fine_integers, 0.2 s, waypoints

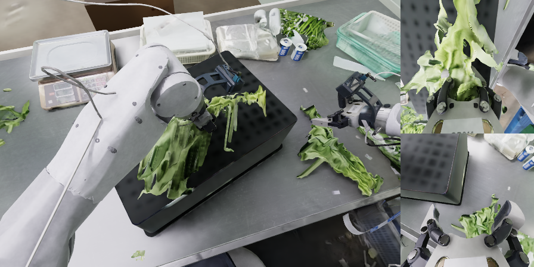R 451 -442 247, 73 32 -60, 40 -92 0, 126. L 471 -79 313, 11 -40 -91, -96 -27 1, 25. Camera 201 31 798, 45 -14 -88, -30 -95 0
45080,-44181,24711,-25982,-5463,-13045,12620,47115,-7940,31345,22670,-17130,4805,2514

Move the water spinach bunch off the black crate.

45080,-44181,24711,-25982,-5463,-13045,12620,47312,-7726,32357,22696,-17045,4979,1494
